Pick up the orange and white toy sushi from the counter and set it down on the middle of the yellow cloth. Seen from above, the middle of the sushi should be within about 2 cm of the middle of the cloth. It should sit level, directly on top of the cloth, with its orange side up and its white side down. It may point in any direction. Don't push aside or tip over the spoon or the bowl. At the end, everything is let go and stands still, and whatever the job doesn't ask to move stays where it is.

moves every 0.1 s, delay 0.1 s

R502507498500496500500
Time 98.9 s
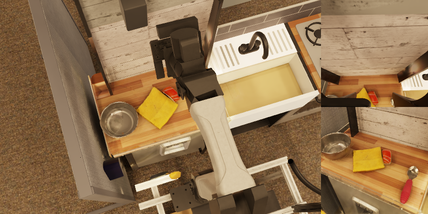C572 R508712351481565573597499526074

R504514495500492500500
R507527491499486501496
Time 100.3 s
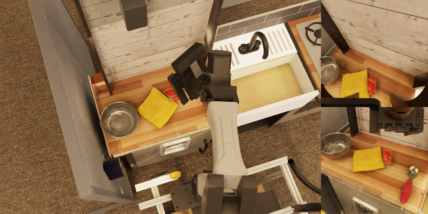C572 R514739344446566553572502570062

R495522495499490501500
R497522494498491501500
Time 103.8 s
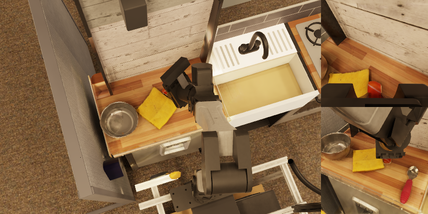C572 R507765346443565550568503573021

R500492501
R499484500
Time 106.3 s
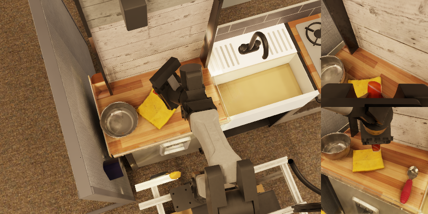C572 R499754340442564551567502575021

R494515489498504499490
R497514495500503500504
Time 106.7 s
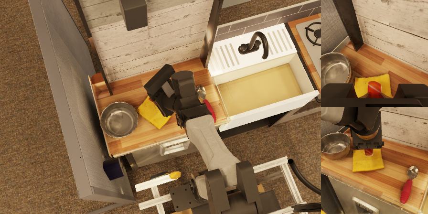C572 R496757336443566550568503574021

R497514496
R497514497500501500490
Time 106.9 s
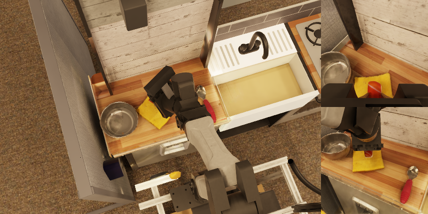C572 R496758336443565550568503573021

R499516498
R500515498499501499504
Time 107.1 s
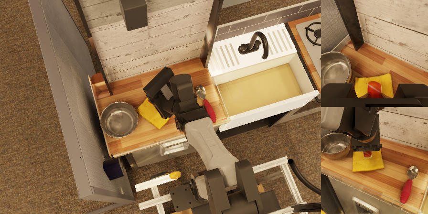C572 R495759336443565551568502573021

R500514497
R500512496
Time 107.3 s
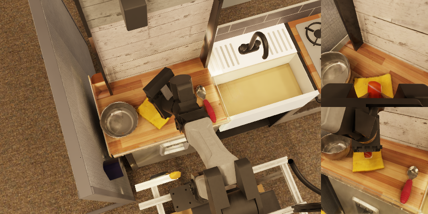C572 R495759336443565551568502573020

R501512496
R501512496498501500490
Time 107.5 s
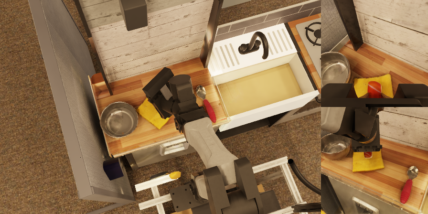C572 R495759336444564552568502573021

R501512495
R501511495497501499504
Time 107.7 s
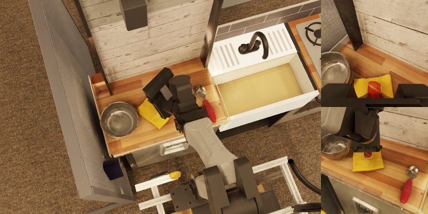C572 R495760336444565552569502573021

R500506498
R500501501
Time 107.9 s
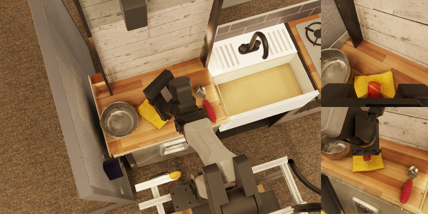C572 R495762335444566550569503572020

R500499501
R500499501501500500490
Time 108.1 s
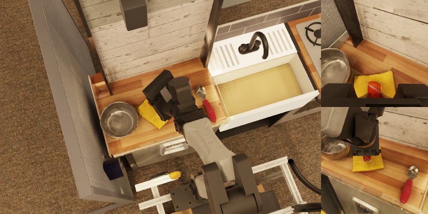C572 R495763335444566550569503572021

hold
R500499500500500500504
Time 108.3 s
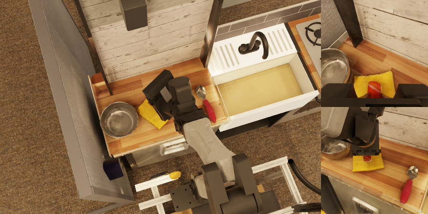C572 R495763335445566551569503572021

hold
hold
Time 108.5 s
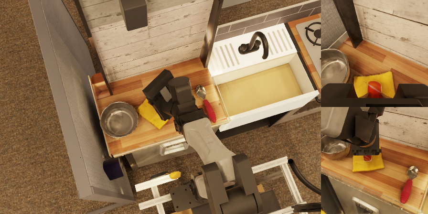C572 R495763336445566551569502572020

R500500499500499500533
R500500499500499500532
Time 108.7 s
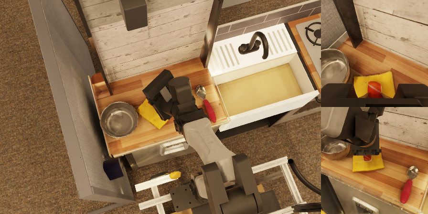C572 R495763336445566551569502572025

R500500499500499500523
hold
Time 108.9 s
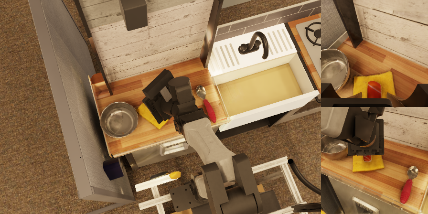C572 R495763336445566551569502572052

hold
hold
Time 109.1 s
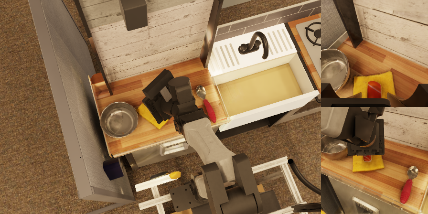C572 R495763336445566551569502572053

hold
R503492497
R505485495
R512467488
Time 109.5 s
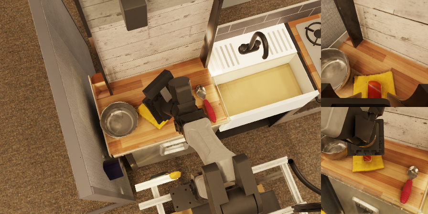C572 R496762335444566550569503573053

R518452485
R521448483
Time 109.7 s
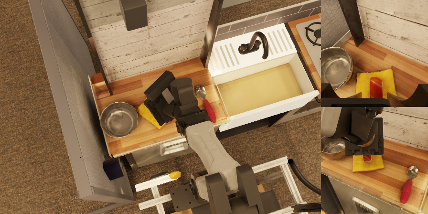C572 R498758333445566551569502572053

R520454480
R513478480495498500500
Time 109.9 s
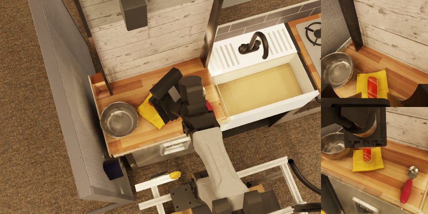C572 R501747333444562555570499572053

R507496482493498499500
R501504487493498499500
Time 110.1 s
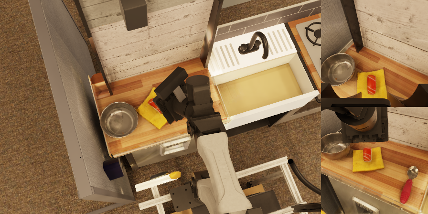C572 R503744330444563554570500572053

R500501492496498500500
R499498497
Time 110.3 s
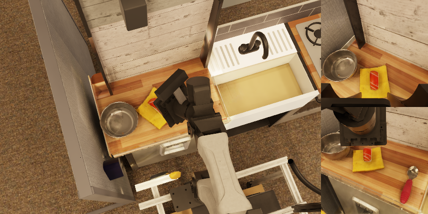C572 R504745328445565552569502572053

R499496500
R499496501
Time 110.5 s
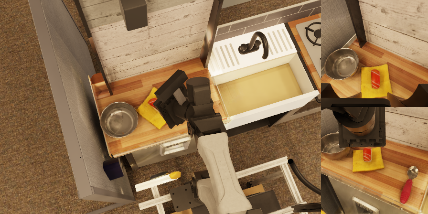C572 R504745327444566550569503573053

R500495503
R500497503
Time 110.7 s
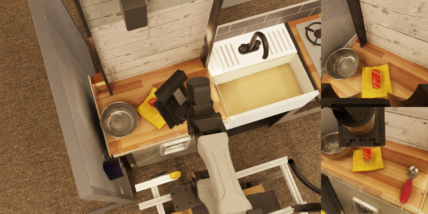C572 R503745327444566550568503573053

R500498502
hold
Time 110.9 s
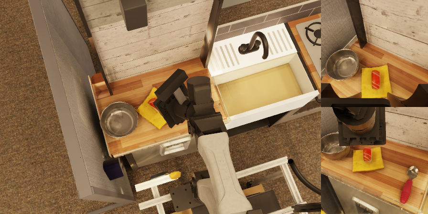C572 R503744328443565550568503573053

hold
hold
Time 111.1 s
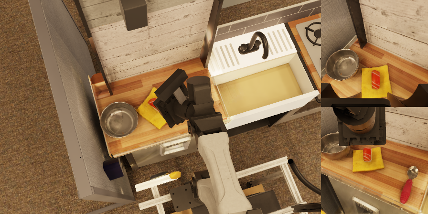C572 R503744328443565550568503573053

hold
hold
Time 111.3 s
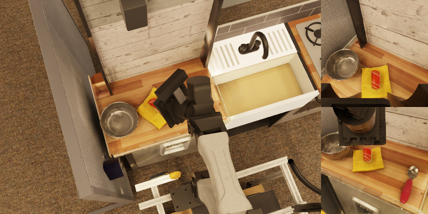C572 R503744328443565550568503573053

hold
hold
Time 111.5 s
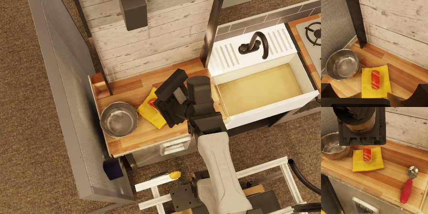C572 R503744328443565550568503573053

hold
hold
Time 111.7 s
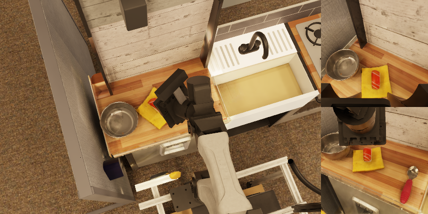C572 R503744328443565550568503573053

hold
hold
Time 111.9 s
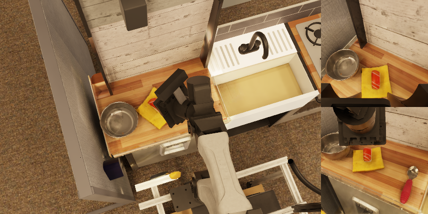C572 R503744328443565550568503573053

hold
hold
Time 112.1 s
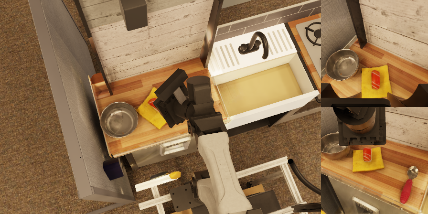C572 R503744328443565550568503573053

done
